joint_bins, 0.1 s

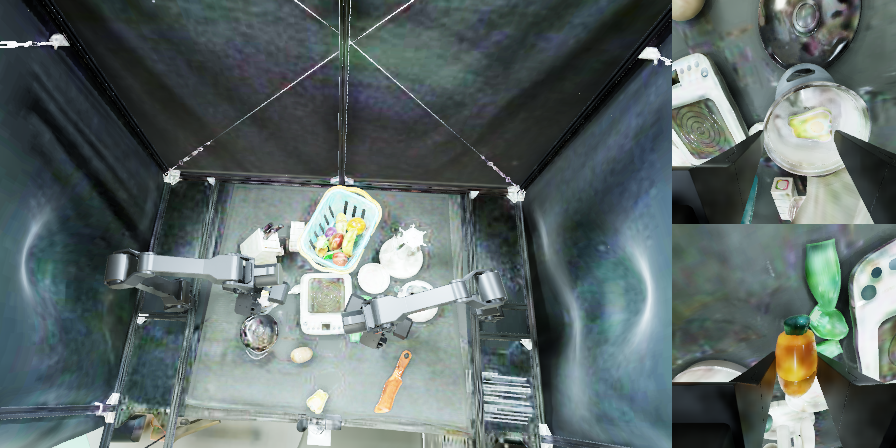R joints 3 106 78 -63 11 -56, -35 -130 62, 19 1 -98, 37 93 8, 29. L joints 12 79 57 -57 0 107, 19 197 96, 1 -18 -98, 23 96 -17, 64. Camera -264 -28 1331, 38 2 -93, 3 -100 -1

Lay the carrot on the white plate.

123 132 136 119 129 103 40 116 138 137 128 126 137 183
